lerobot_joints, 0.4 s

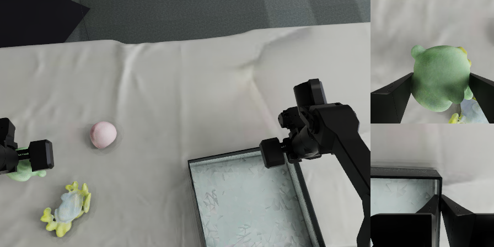R joints 1 129 101 -58 0 -5, 446 -244 70, 7 0 -100, 10 -99 1, 2. L joints 17 136 118 -61 3 14, 486 392 99, 20 0 -98, 5 -100 1, 70. Camera 204 46 944, 37 -4 -93, -11 -99 0
{"right_j1.pos": 1.0, "right_j2.pos": 129.3, "right_j3.pos": 101.1, "right_j4.pos": -57.9, "right_j5.pos": 0.4, "right_j6.pos": -4.9, "right_grip.pos": 2, "left_j1.pos": 17.4, "left_j2.pos": 136.2, "left_j3.pos": 118.2, "left_j4.pos": -61.3, "left_j5.pos": 3.3, "left_j6.pos": 14.3, "left_grip.pos": 81}

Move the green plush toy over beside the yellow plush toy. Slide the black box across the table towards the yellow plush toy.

{"right_j1.pos": 1.0, "right_j2.pos": 129.3, "right_j3.pos": 101.1, "right_j4.pos": -57.9, "right_j5.pos": 0.4, "right_j6.pos": -4.9, "right_grip.pos": 0, "left_j1.pos": 17.3, "left_j2.pos": 136.8, "left_j3.pos": 114.0, "left_j4.pos": -56.5, "left_j5.pos": 3.0, "left_j6.pos": 14.1, "left_grip.pos": 75}
